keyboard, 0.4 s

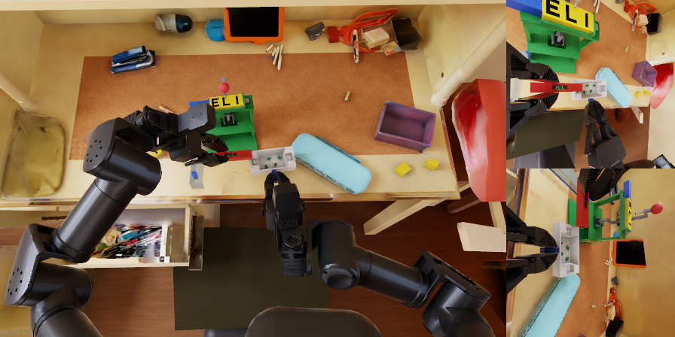R 55 902 288, -12 51 85, 99 0 14, 10. L -76 852 333, 60 80 6, 10 0 -100, 19. Camera 974, 0 94 33, 100 0 0

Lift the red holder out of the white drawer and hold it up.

R> d103 r11 w42 e5 x10 L> r2 s1 x19
